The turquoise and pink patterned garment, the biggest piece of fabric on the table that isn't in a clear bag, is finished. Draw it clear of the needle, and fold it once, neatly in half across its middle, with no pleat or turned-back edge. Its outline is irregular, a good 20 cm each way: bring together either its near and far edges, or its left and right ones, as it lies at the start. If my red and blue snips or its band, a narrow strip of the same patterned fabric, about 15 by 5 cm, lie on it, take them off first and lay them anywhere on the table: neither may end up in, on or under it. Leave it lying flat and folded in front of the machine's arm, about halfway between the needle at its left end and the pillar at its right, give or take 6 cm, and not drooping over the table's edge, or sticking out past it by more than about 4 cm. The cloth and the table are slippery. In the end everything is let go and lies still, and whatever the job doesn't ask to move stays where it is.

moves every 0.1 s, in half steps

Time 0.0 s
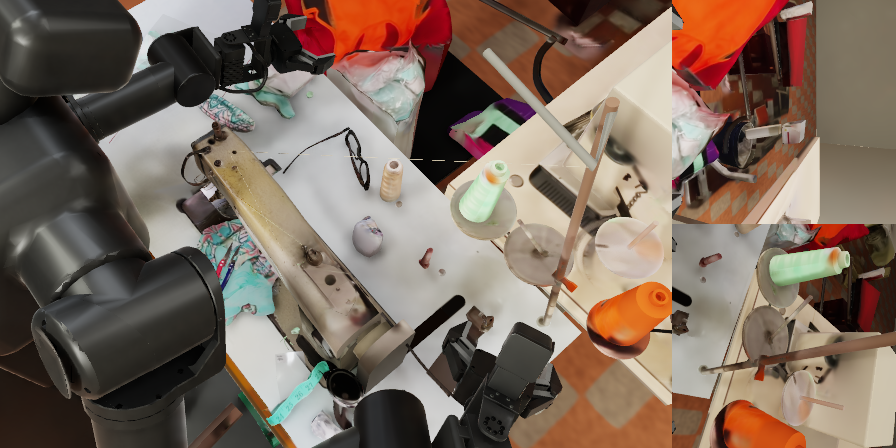C564 R557701305540557572588499452107e457691248 L495733466583526549551497414107e381701388

R477502481500500500492
R453506463500498500492
R442510451500498500494
R461508466
R461508466500502503492e449478477
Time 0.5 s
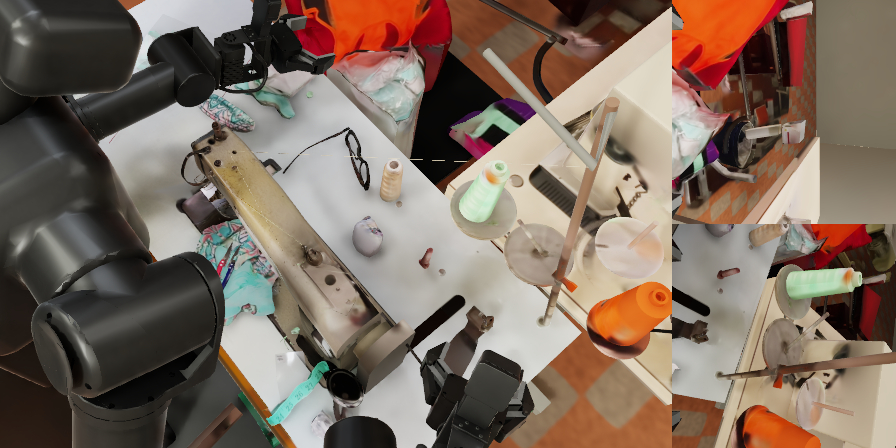C564 R548702297539556573588499453098e446689246 L495733466583526549551497414107e381701388

R449506462502498501492e437470473
R440512447497500500494
R460510463
R461508466499500502492
R449506462502498501492e440458475
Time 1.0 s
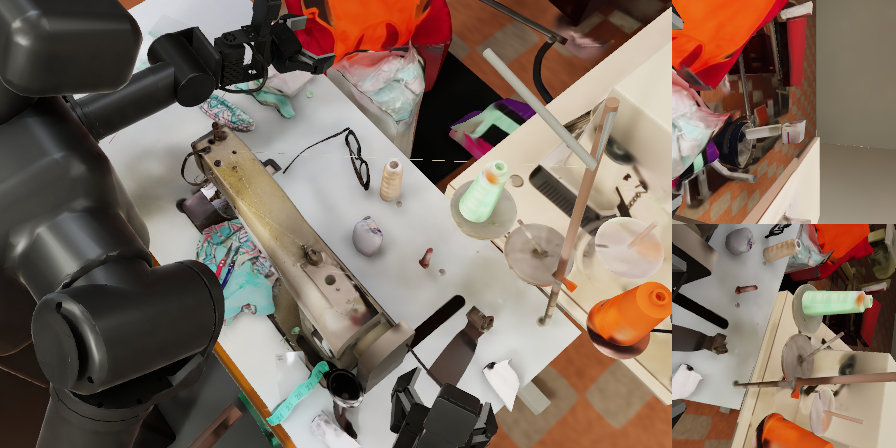C564 R536703289538556574589499454087e432683243 L495733466583526549551497414107e381701388

R440510450500500503495e430444472
R458512459
R458512466499500502492
R445510466500498500492e443448488
R440516460500500503494e441434481
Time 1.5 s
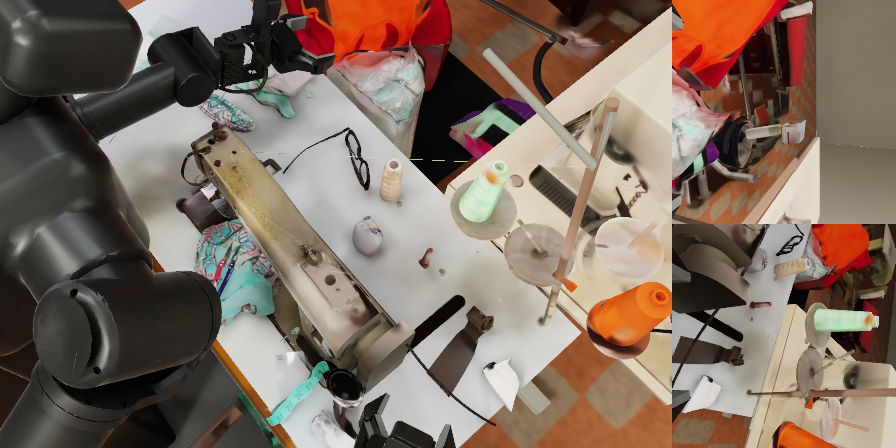C564 R524705280537555575590499456077e418672239 L495733466583526549551497414107e381701388

R435522463498498503491
R431524471499500502492
R445522479500500503494e459424478
R439528487499498504494e470418471
R431530496500496503500
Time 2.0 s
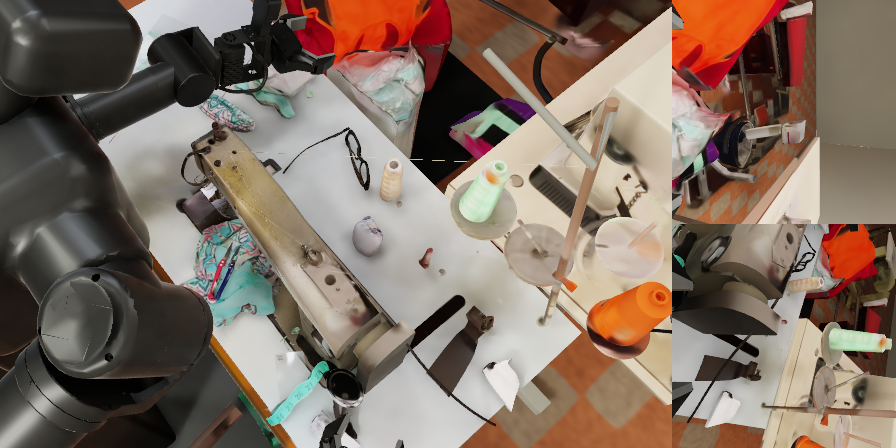C564 R510709276536555575591498458066e407656235 L495733466583526549551497414107e381701388

R440526498
R448528507502498504500e486450489
R442532518503496500500e492452488
R445532518
R450532524503498502500
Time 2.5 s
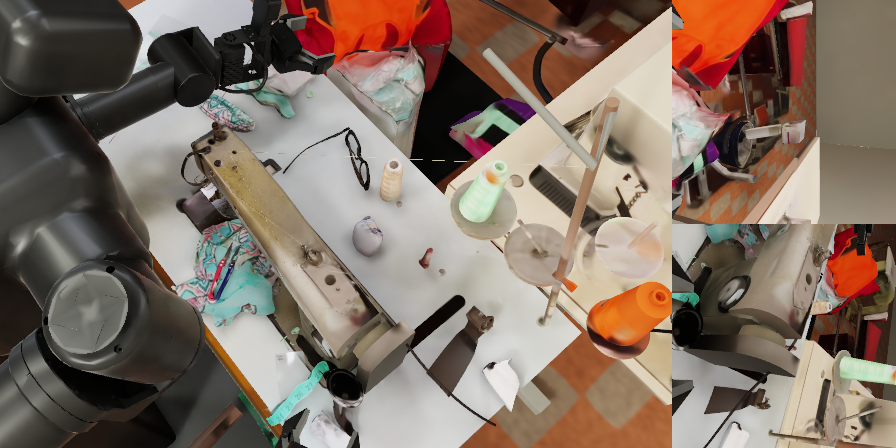C564 R497716279534553577592499460064e404645234 L495733466583526549551497414107e381701388

R451532535504498501500e498480496
R449534536504498501500e503478490
R448536540502494501500
R451538545
R456534549504498501500e507500495
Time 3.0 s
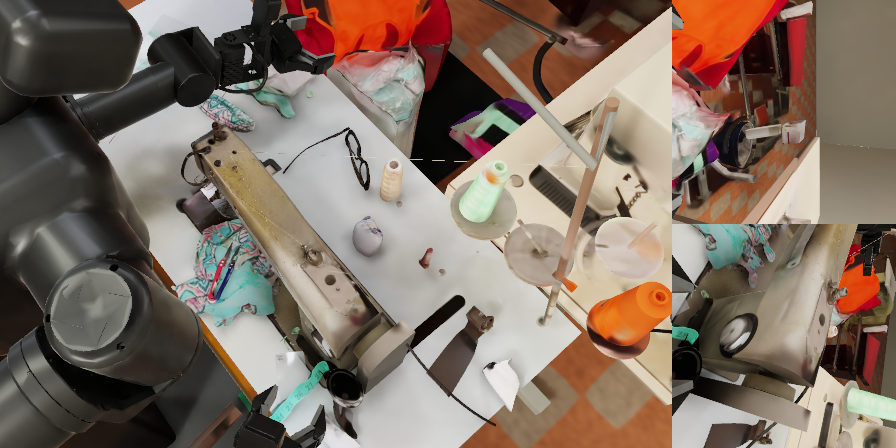C564 R485724289533551579593499462064e402644234 L495733466583526549551497414107e381701388

R471520533e522490476
R464524533503496502500
R458532540503496500500
R456534549504496498500e515512491
R473522534e528500474
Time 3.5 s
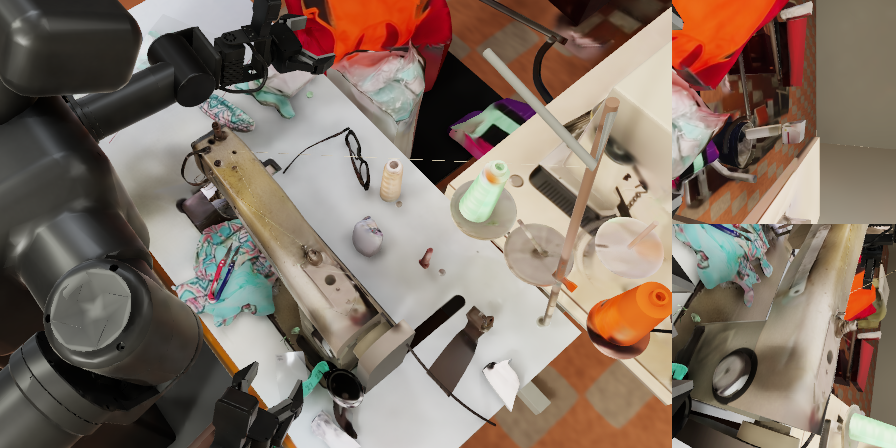C564 R477731299532549581593499464064e405645232 L495733466583526549551497414107e381701388

R466522537
R458528543502496501500
R458530553506496499500e519522492
R474520536e534512476
R467520538
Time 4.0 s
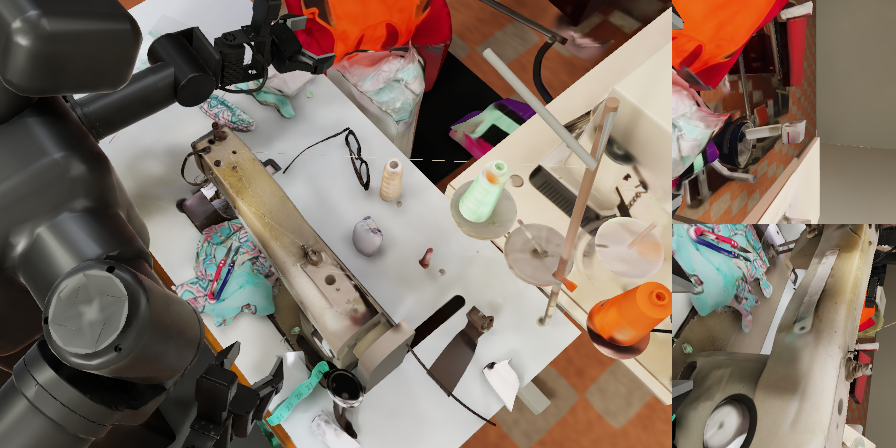C564 R468737309530547583594499466064e410648229 L495733466583526549551497414107e381701388

R463524547
R459528557e516528500
R476518537e534518483
R470516540
R464524551
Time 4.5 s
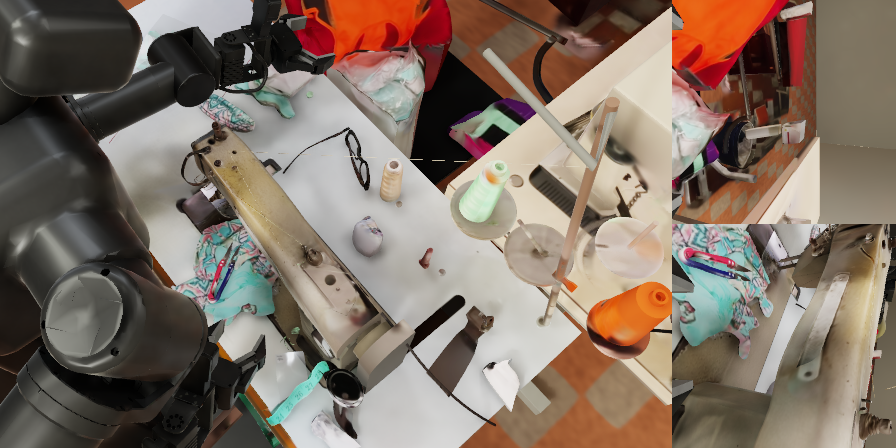C564 R460743320530547583594499467064e413653230 L495733466583526549551497414107e381701388

R461524561502498501500e515536507
R476516540e534526489
R473514540
R464522551
R464522558e513540516
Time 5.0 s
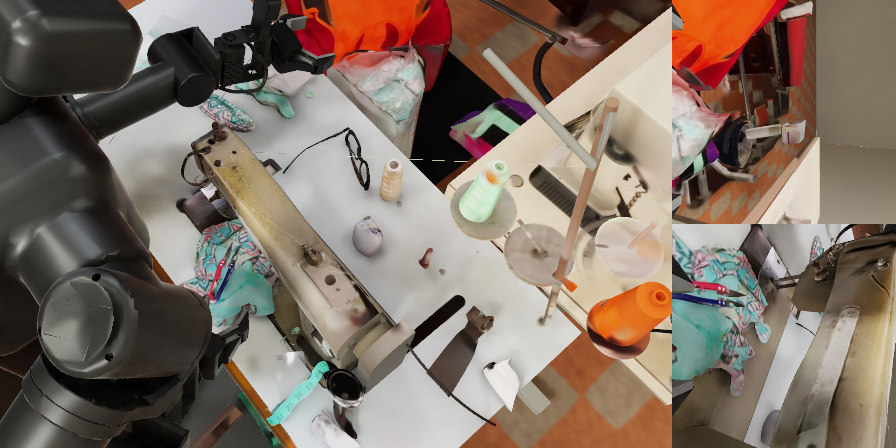C564 R452748331529547583594499467064e415660232 L495733466583526549551497414107e381701388

R476516543e527532501
R478512537
R479512532
R481510531e515524507
R486510524e526522500
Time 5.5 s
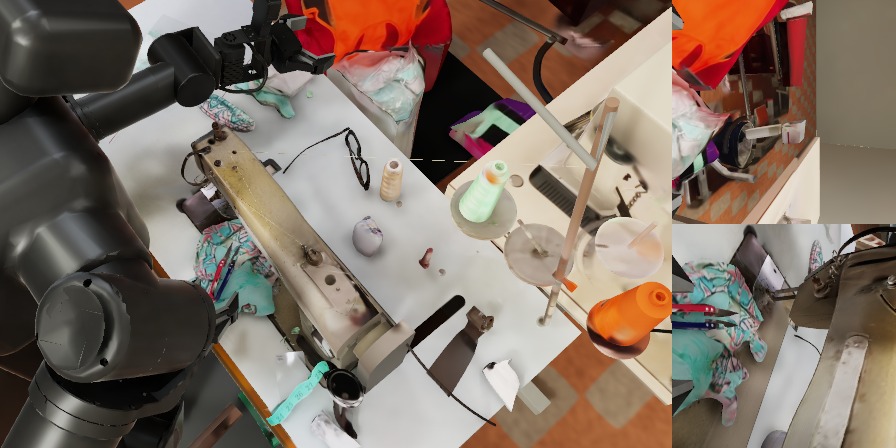C564 R447751340529547583594500467064e418666234 L495733466583526549551497414107e381701388

R487508520
R489506517
R493506512
R494504511e520514498
R495504509e527514496
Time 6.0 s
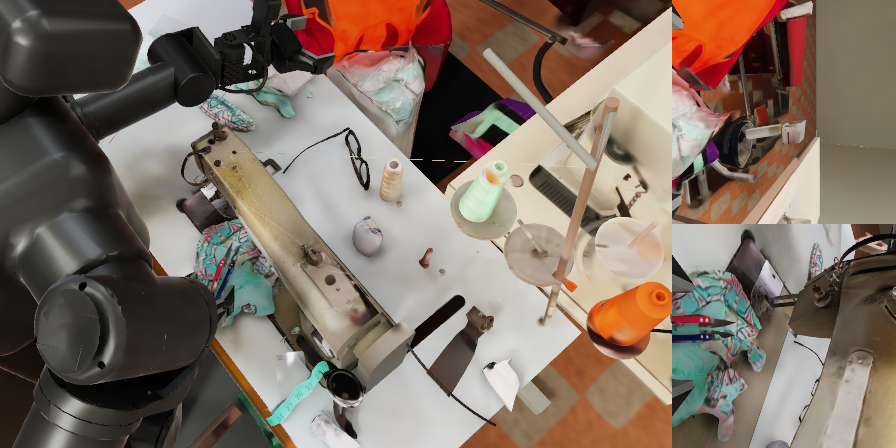C564 R445753343529547583594500467064e421669235 L495733466583526549551497414107e381701388

R493504509
R493504509
R494504508
R498502506e511508499
Re512506497
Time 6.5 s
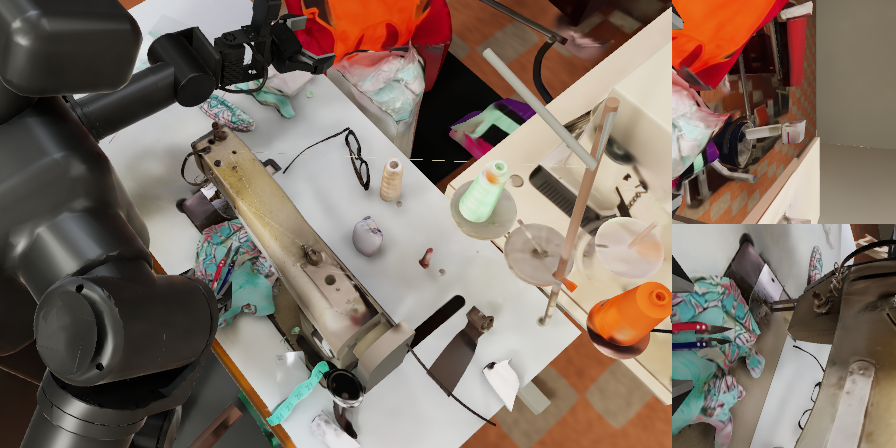C564 R444753345529547583594500467064e423671235 L495733466583526549551497414107e381701388

hold
hold
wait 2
R504514514500498500494
R507524523500498500494
R508516522500500500492
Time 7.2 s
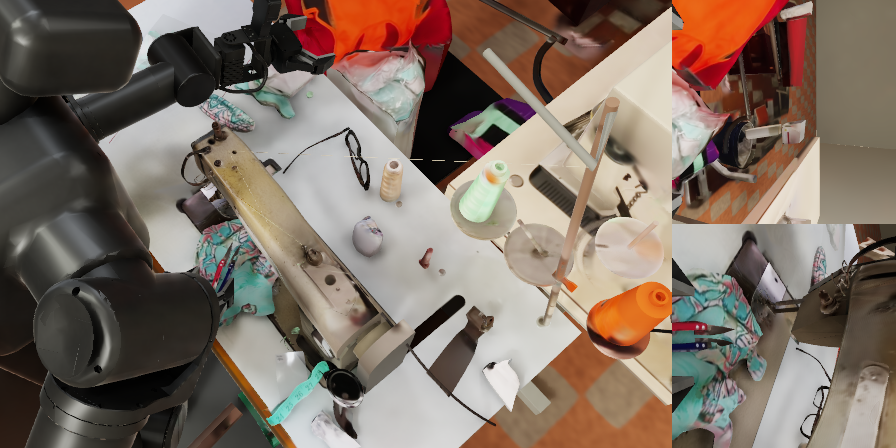C564 R445756347528547584595499469058e425674237 L495733466583526549551497414107e381701388

R507512521502500501487
R505514519502500501487e523522510
R505512519501500498492e525522510
R503510515
R501508511
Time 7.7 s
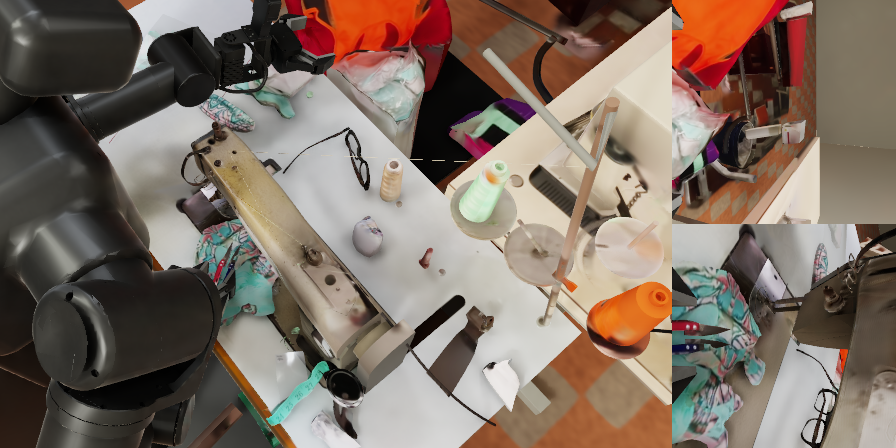C564 R446759351528547584595499469045e428679239 L495733466583526549551497414107e381701388

R502508507
R501508506
R502510504e517510504
R501508506e520512503
R499508504
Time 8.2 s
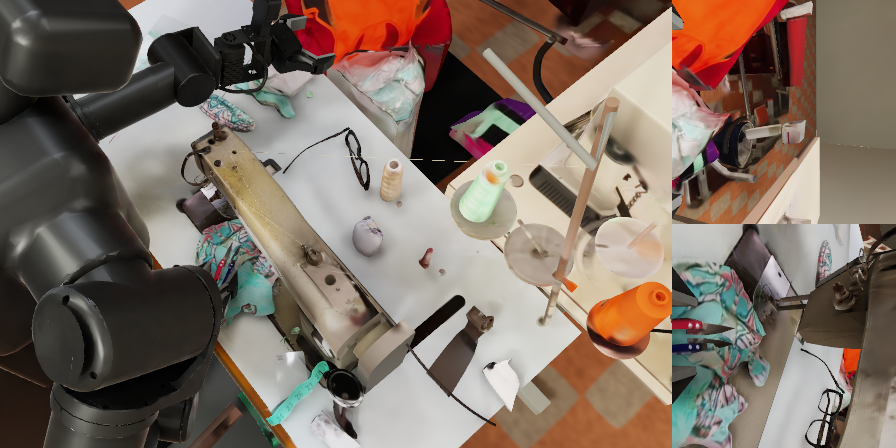C564 R446762352528547584595500469045e430681240 L495733466583526549551497414107e381701388

R500504503500500500494
R502502501500500500494
R502498501500500500487
R502498501502500501487
R500498500502500501487
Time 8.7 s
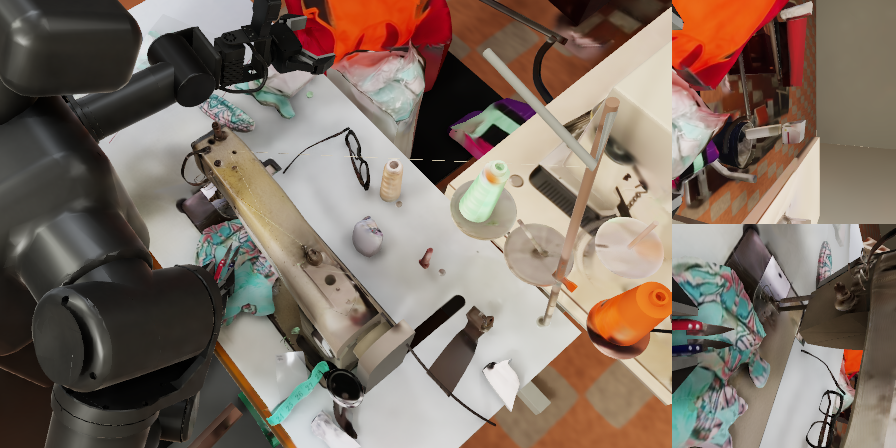C564 R446762352527547584595500469029e431681241 L495733466583526549551497414107e381701388

R500500500500500500487
R500500500500500500487
R500500500500500500487
R500500500500500500488
R500500500500500500494
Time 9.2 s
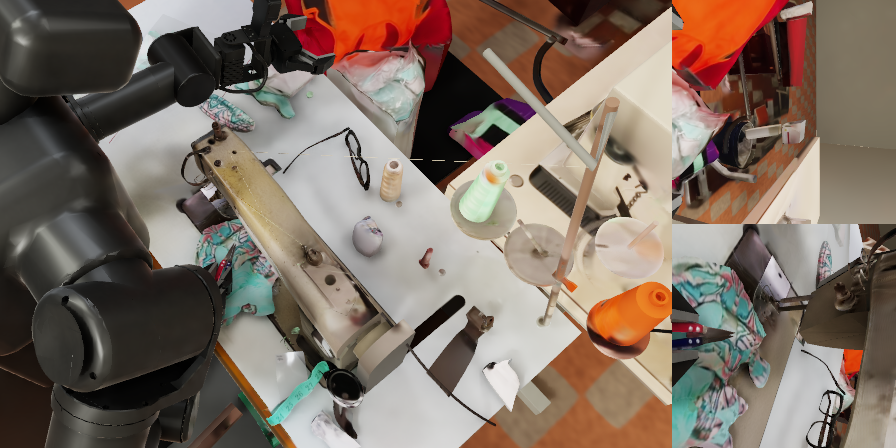C564 R446762352527547584595500469021e431681240 L495733466583526549551497414107e381701388

R500500500500500500494
R500500500500500500494
R500500500500500500504
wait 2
R496474502
R493450505
R492460504
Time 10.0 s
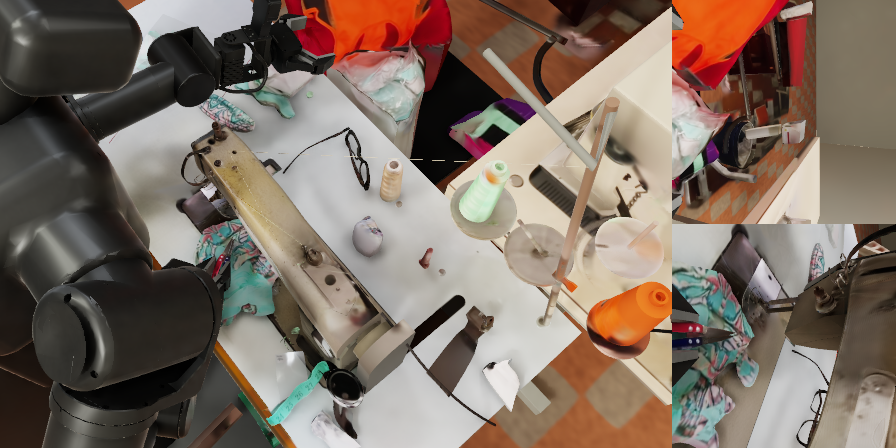C564 R446757353528547584595500469022e430679239 L495733466583526549551497414107e381701388

R496486499
R497500498
hold
hold
R473502517500488500500
R450502537500476500500
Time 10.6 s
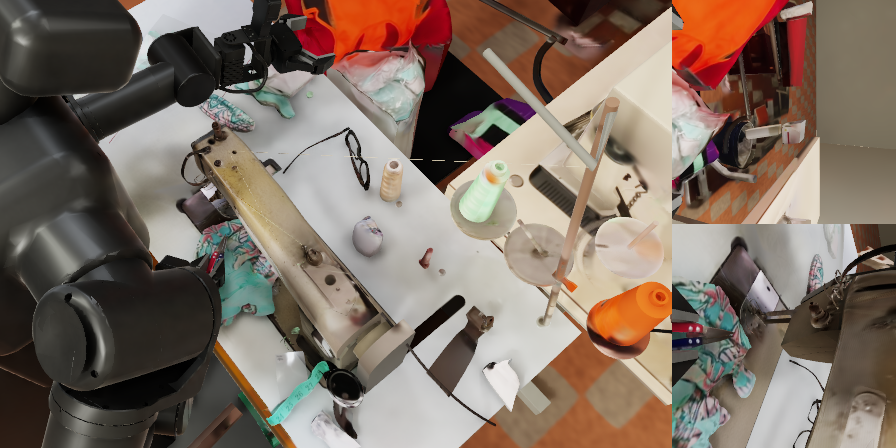C564 R442756355522547585597500475022e430679239 L495733466583526549551497414107e381701388

R460500534500480500500
R461500536501480498500
R449500544503476500500
R460500540502480501500
R462502541500486500500
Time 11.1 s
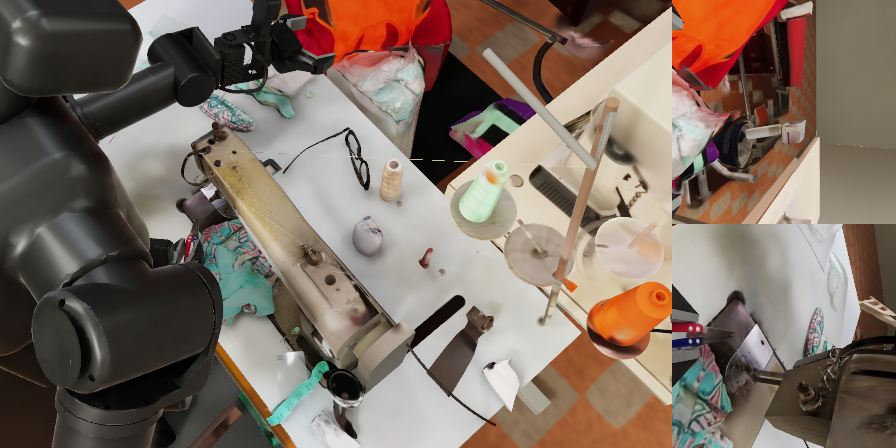C564 R431757363506547588600500493022e432684243 L495733466583526549551497414107e381701388

R453504549501488498500
R451502548502488501500
R455504546502488501500e510526536
R458506546500490500500e514528537
R461504543503490500500
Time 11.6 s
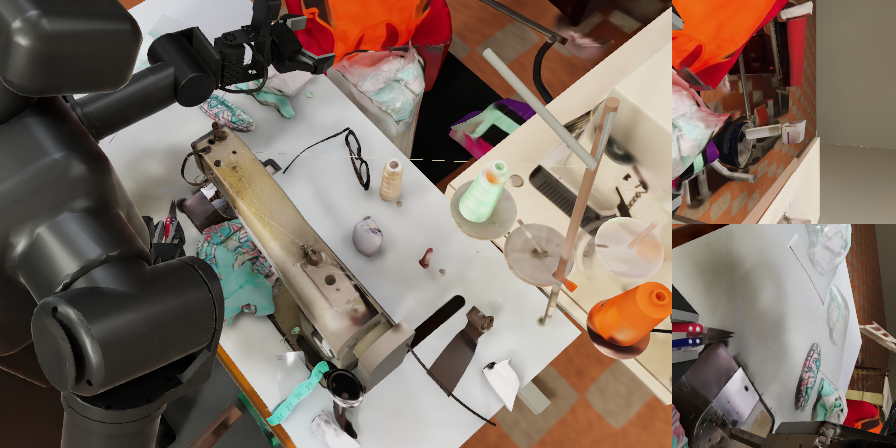C564 R419759374497548588600500503022e433689251 L495733466583526549551497414107e381701388

R472500532503492500500
R485514519
R493522512
R495522509e522516517
R495516509e526514516
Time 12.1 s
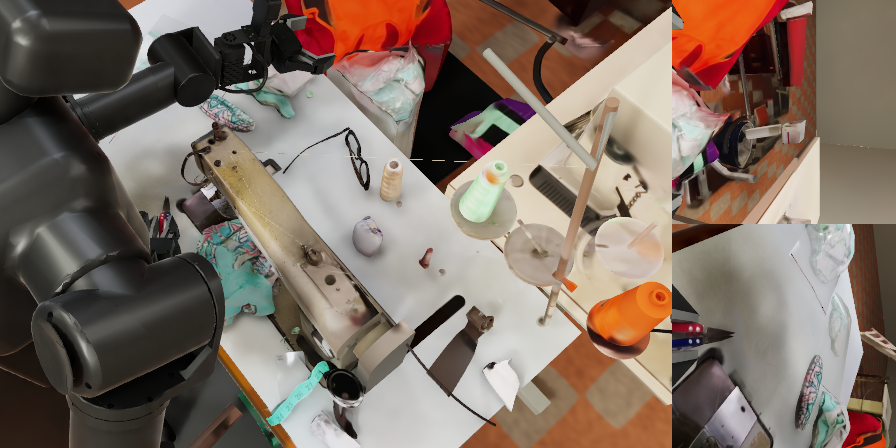C564 R416763377495547588600500505022e434692256 L495733466583526549551497414107e381701388

R497514508
R498510503
R499506504
R499506504
R499508504e521510509
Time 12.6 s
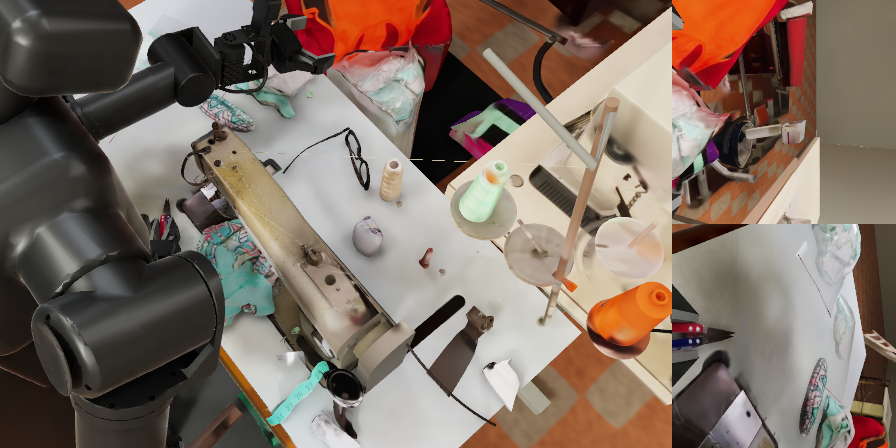C564 R415766377495547588600500505022e437694258 L495733466583526549551497414107e381701388

R499508504e525510510
R500508503
R502504501
hold
hold
hold
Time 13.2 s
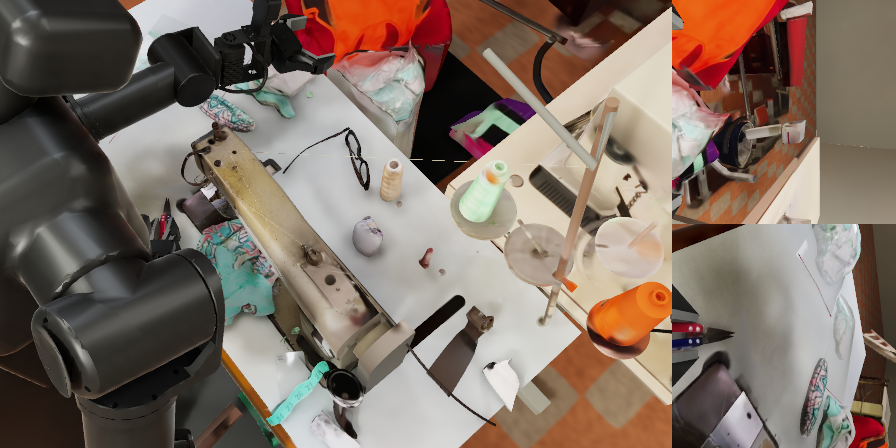C564 R415767378495547588600500506022e439695260 L495733466583526549551497414107e381701388

R502502501500500500519
R500502500500500500519
R500502500500500500514
hold
hold
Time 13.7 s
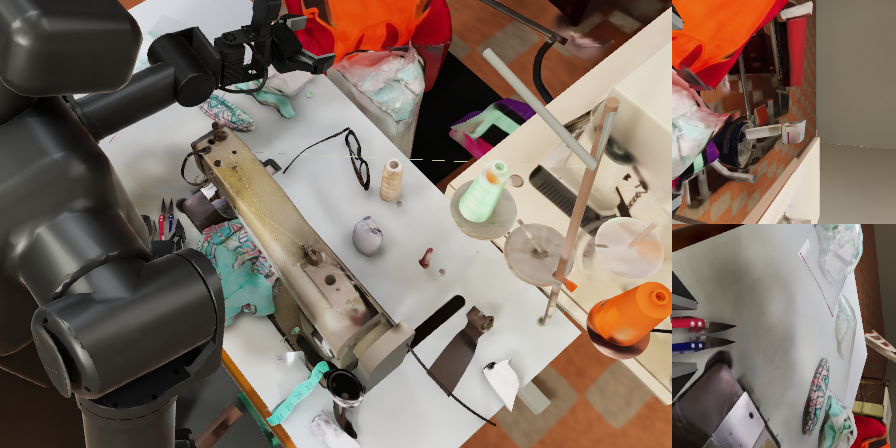C564 R415767378495547588600500506040e439694259 L495733466583526549551497414107e381701388

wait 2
R514468486507510501500
R528436471517522501500
R541456458513530500508
R552486454506532499508
R541498468503522500505
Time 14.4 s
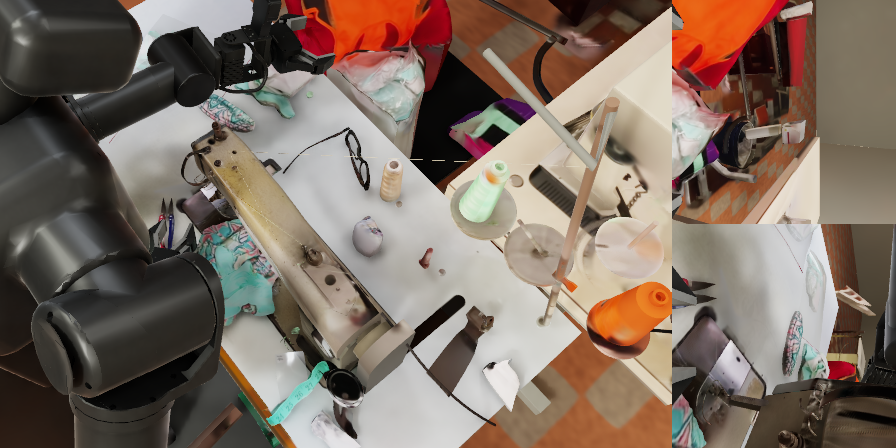C564 R425758372515537591599499484047e437691252 L495733466583526549551497414107e381701388

R542502467502522501506
R556496462503530500505
R541500468501522498500
R542502472503524500505
R559500471503534500505e497500500
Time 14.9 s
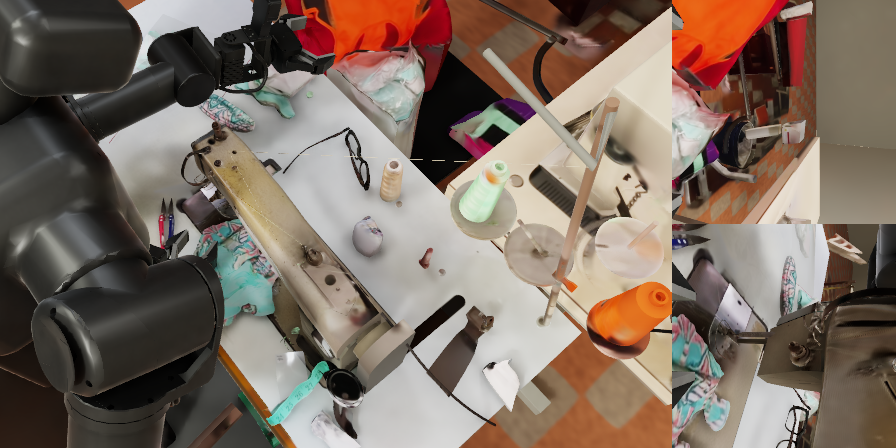C564 R438757364537534586592500461054e435689250 L495733466583526549551497414107e381701388

R539502480500522500500e503502500
R534500489500520500500
R558502485499532502500
R564504487498538503505
R564504490499538502505
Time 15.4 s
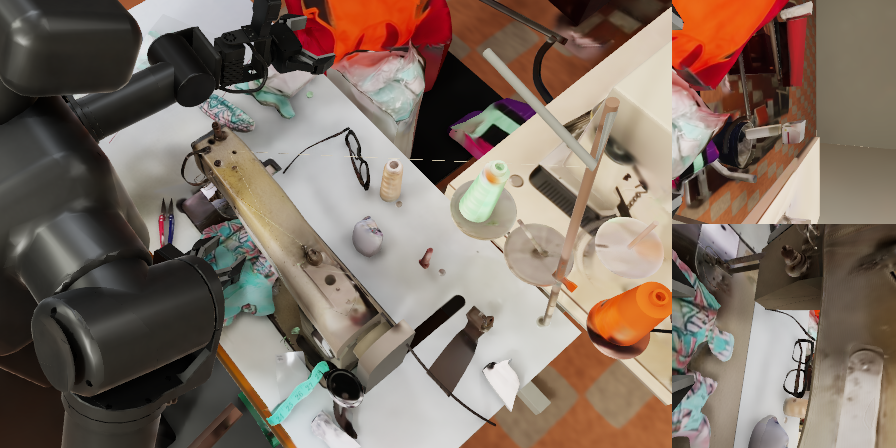C564 R452757360559535573578500437059e433690252 L495733466583526549551497414107e381701388

R537502496499522502500e503510515
R531504497499520502500e510512516
R537502499500522500500
R540500501500522500500
R524500502500512500500
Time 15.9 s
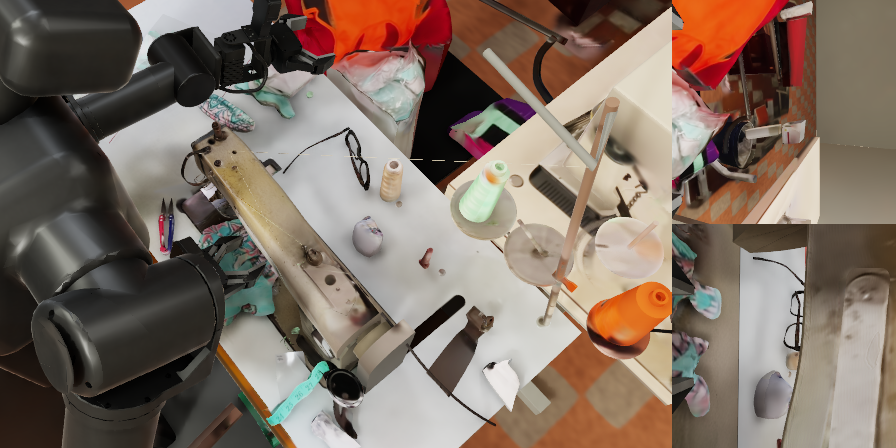C564 R461758359571536560564500423061e432692257 L495733466583526549551497414107e381701388

R520502501500510500505e518510509
R521504496499512502505e523512510
R520498503500510500500
R514500501500508500500
R512500502500508500500
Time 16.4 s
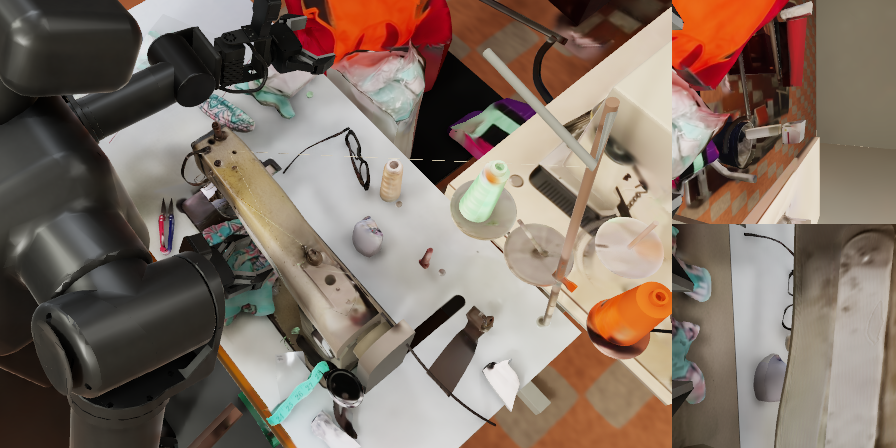C564 R466759359576537553557500418065e434693259 L495733466583526549551497414107e381701388

R514500498500508500500e522510507
R513500500500506500500e528510507
R512498504501502498500
R510500500500504500500
R506502499
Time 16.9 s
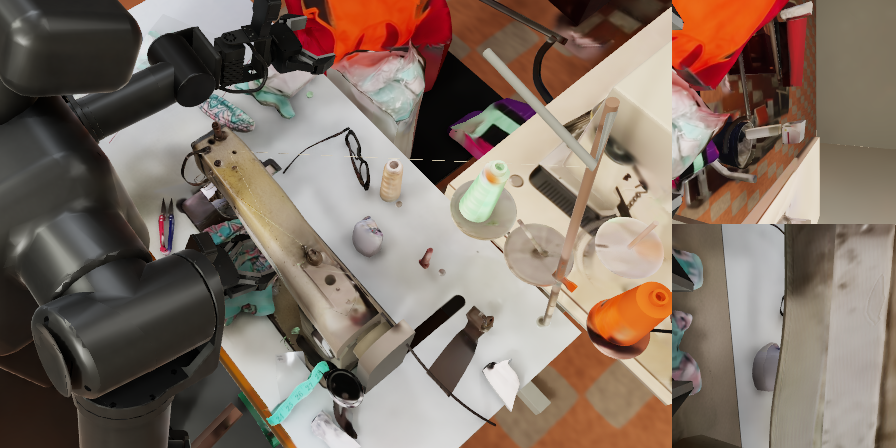C564 R468759358579538549552500415065e437695261 L495733466583526549551497414107e381701388

Re516506505
Re515506504
R503498502
hold
hold
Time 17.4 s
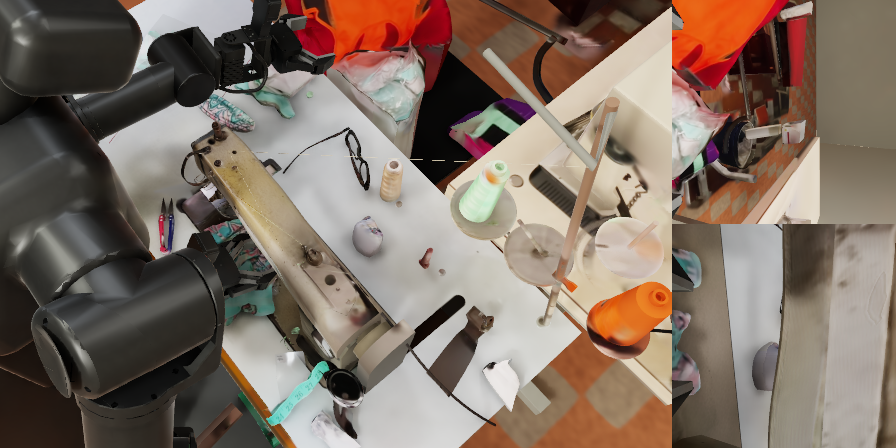C564 R469759359579538548552500415065e439695261 L495733466583526549551497414107e381701388

hold
hold
R502502501499502502500
R505504504498502503500
R508504506496500505500
R509504507498500506500e523504500
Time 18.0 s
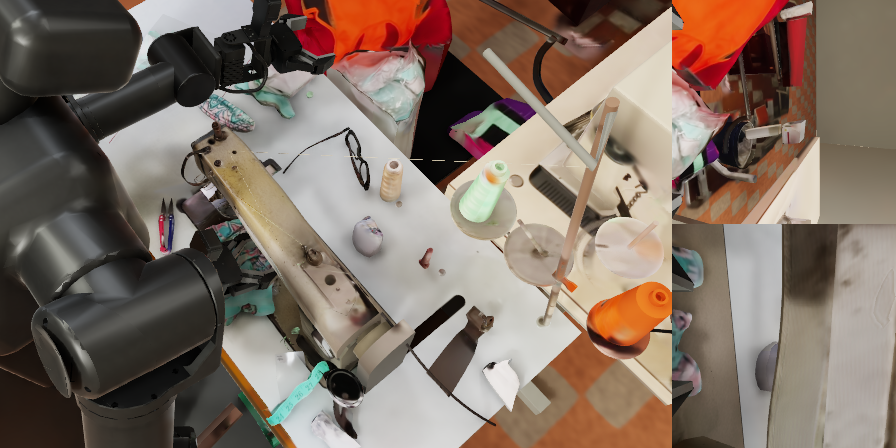C564 R470760359578541547552500414065e440695261 L495733466583526549551497414107e381701388

R511504506499500504500e527506501
R509502507498498503500
R509504507496500505500
R509504507496500505500
R511504506498500506500
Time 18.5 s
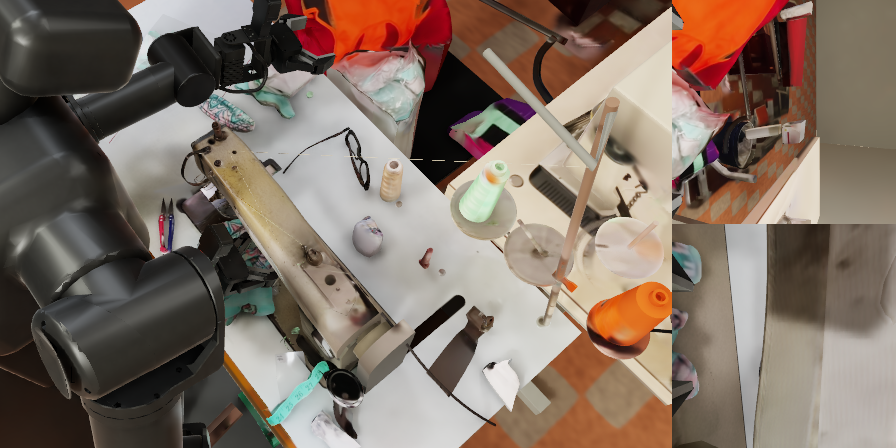C564 R471761360576545546552500415065e443696261 L495733466583526549551497414107e381701388

R509502505
R508506503e521506506
R506510502499502502500e524506509
R506510505
R503508505499500502500
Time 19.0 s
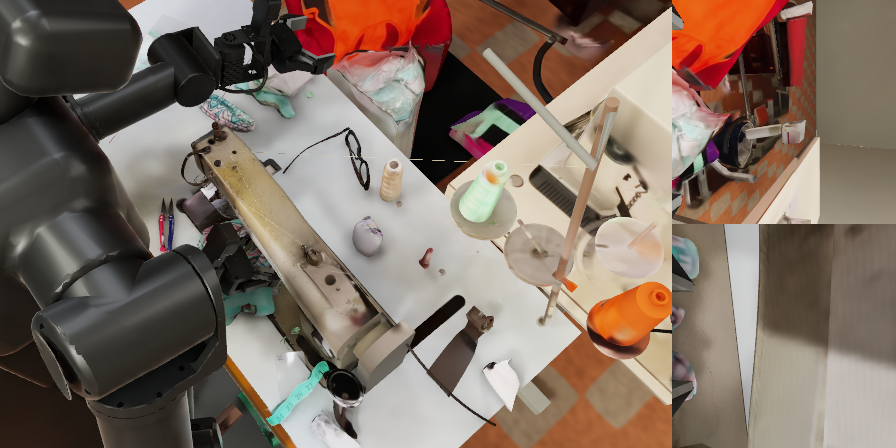C564 R473763361576547545551500414065e446697263 L495733466583526549551497414107e381701388

R502510504
R503508505499500502500
R505508504
R503510502
R500512503e514504508
